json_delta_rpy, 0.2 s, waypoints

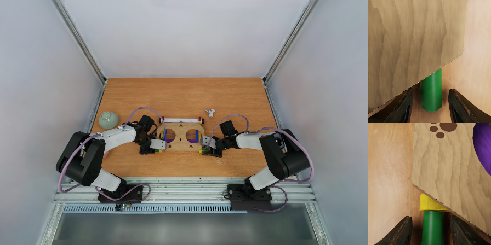R 210 -107 17, 0 70 -71, 100 -1 -1, 38. L 215 170 20, 0 -23 -97, -100 1 0, 37. Camera -107 4 858, 51 0 -86, 0 -100 0

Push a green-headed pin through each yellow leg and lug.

{"right": {"position": {"x": 2.1, "y": -21.6, "z": 23.8}, "rotation": {"roll": 0.2, "pitch": -0.5, "yaw": -0.2}, "grip": 0.40}, "left": {"position": {"x": -3.1, "y": -0.5, "z": 36.3}, "rotation": {"roll": 0.2, "pitch": 0.4, "yaw": 0.0}}}
